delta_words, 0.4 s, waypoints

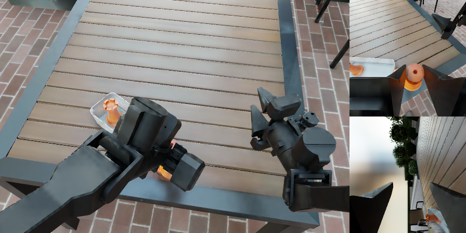R 199 527 396, -32 0 95, 0 100 0, 65. L -6 517 273, 42 71 57, 80 1 -60, 24. Camera 728, 0 83 55, 100 0 0

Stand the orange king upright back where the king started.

R right 0 open 1 L right 16 down 10 near 42 cw 6 close 12
